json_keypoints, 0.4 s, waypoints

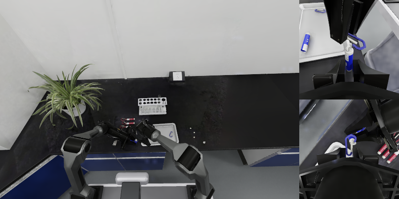R 296 32 102, 16 18 -97, 71 66 25, 13. L 295 70 45, -16 -74 -65, -98 17 5, 12. Camera -56 -58 921, 63 2 -77, 0 -100 -3
{"right": {"points": [276.4, 10.3, 218.3, 284.5, 21.4, 97.9, 307.7, 43.2, 106.0]}, "left": {"points": [314.7, 159.1, 123.5, 279.2, 73.2, 45.9, 310.9, 67.7, 44.2]}}

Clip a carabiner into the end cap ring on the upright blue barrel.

{"right": {"points": [278.3, 12.3, 206.0, 288.1, 23.7, 86.5, 302.3, 37.1, 90.7]}, "left": {"points": [314.5, 159.0, 123.7, 285.2, 72.0, 45.8, 304.9, 68.6, 44.7]}}
